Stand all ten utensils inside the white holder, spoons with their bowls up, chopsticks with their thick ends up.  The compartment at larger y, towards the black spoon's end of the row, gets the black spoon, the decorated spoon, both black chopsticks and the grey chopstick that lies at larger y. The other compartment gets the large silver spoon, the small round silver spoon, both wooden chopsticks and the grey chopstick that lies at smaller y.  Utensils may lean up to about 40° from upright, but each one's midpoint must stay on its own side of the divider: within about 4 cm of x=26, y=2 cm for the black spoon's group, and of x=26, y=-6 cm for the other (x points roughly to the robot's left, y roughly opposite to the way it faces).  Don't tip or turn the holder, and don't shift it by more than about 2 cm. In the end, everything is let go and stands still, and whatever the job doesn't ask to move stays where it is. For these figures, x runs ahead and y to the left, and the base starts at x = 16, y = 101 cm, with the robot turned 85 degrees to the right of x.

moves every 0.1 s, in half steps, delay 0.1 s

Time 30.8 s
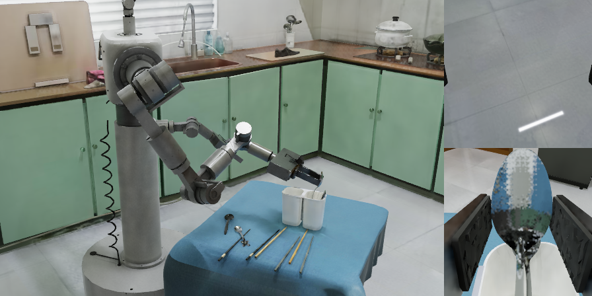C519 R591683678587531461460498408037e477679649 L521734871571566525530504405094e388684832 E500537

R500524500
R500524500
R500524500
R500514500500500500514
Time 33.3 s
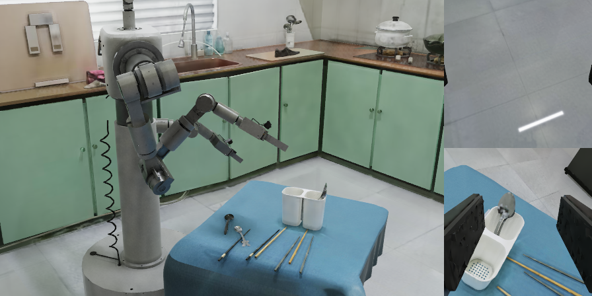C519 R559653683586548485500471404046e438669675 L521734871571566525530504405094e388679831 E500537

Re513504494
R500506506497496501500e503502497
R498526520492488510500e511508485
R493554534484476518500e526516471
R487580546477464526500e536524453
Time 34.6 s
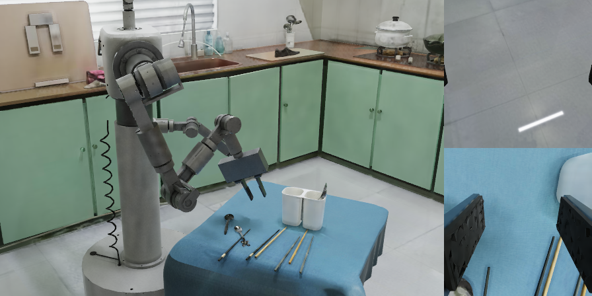C519 R534707690537593501591464479046e462678642 L521734871571566525530504405094e388679831 E500537

R422556411469450544500e548494430
R436536420477460539500e538492441
R452520434484470530500e527492456
R473510460490484518500e515494473
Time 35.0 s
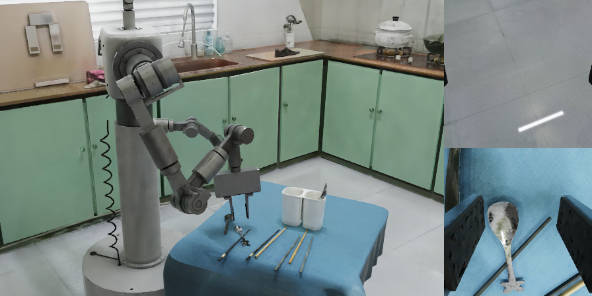C519 R518719673508599489598494518046e471678628 L521734871571566525530504405094e388679831 E500537

R490504484496494505500e506498489
hold
hold
hold
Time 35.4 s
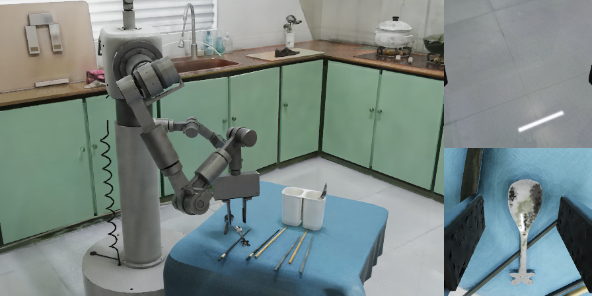C519 R516720669504599486597499523046e473677625 L521734871571566525530504405094e388679831 E500537

hold
R502508501500500500491
R504516499500500500491
R504520499
R504522499
R503522499
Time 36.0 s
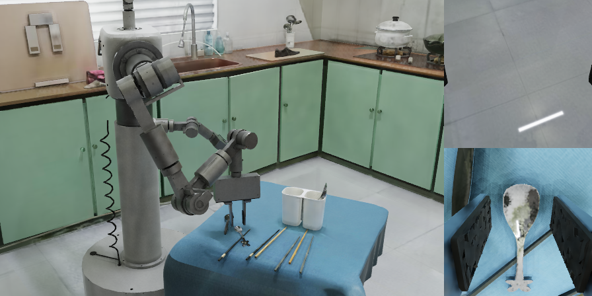C519 R517723670504599487597499523038e472677625 L521734871571566525530504405094e388679831 E500537

R501522496
R499512497500500500463
R498502499500500500463
R500500500500500500476
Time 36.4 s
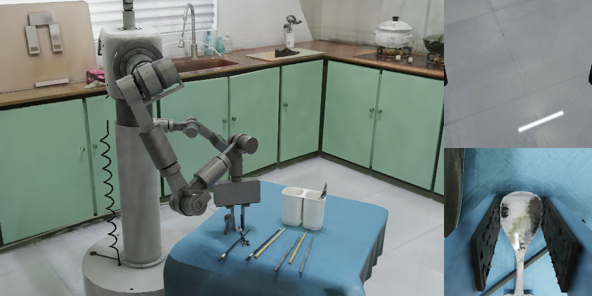C519 R517726669504599487597499523026e471677624 L521734871571566525530504405094e388679831 E500537

R500500500500500500476
R500498500500500500476
R506492502
R512484502
R523472506503508497490
R535460509509514492490
R537458510513522487490
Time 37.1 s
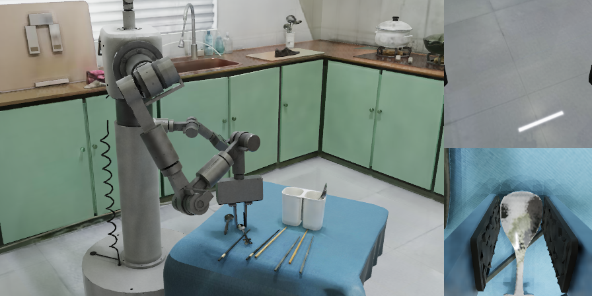C519 R520723669505599488598497520026e473677625 L521734871571566525530504405094e388679831 E500537

R534460511515528486490
R535460509518530485490
R537458510516530484490
R535460509516528484490
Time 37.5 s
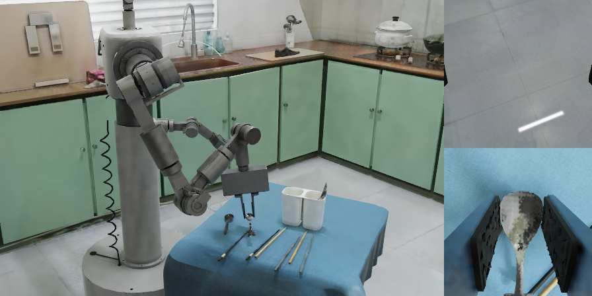C519 R528713672514599497599486499026e473677627 L521734871571566525530504405094e388679831 E500537

R535460509518528483490
R537462510516530484490
R536460512516530484490
R536460512518528483490
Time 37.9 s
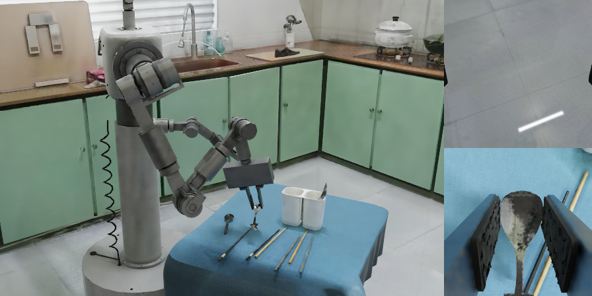C519 R535705674526596505594476475026e471677629 L521734871571566525530504405094e388679831 E500537

R537462510518528485490
R537462510516530484490
R537460510516530484490
R539458511516528484490
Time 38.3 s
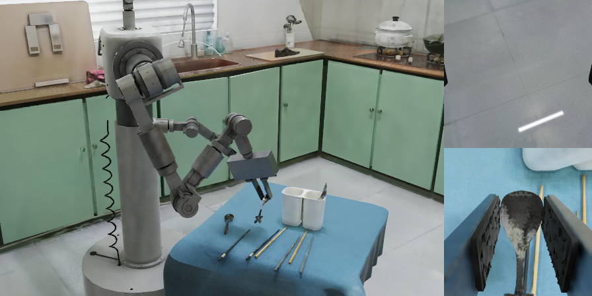C519 R543697676540591510582469452026e469678634 L521734871571566525530504405094e388679831 E500537

R539458511516528484490
R537460510518530483490
R537462510518530483490e491500520
R537462510516528484490e497498522
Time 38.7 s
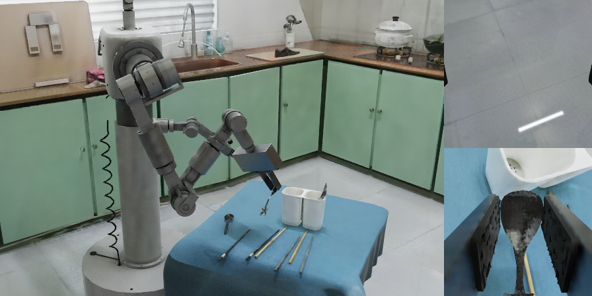C519 R552688678553584511565468431026e467678640 L521734871571566525530504405094e388679831 E500537

R539460511516528484490
R539462511516530484490
R537462510516530484490
R539460511516528484490
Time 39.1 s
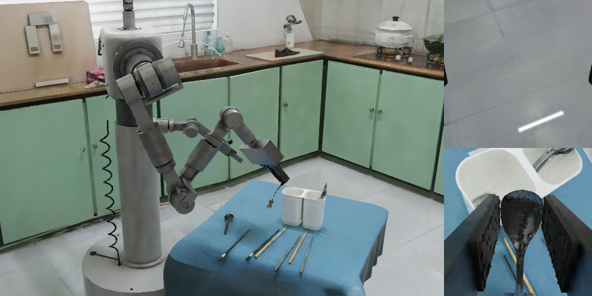C519 R559681680564576507544471415026e465677646 L521734871571566525530504405094e388679831 E500537

R539460511516528484490
R539462511516528482490
R538464512516528482490
R537466510516528484490
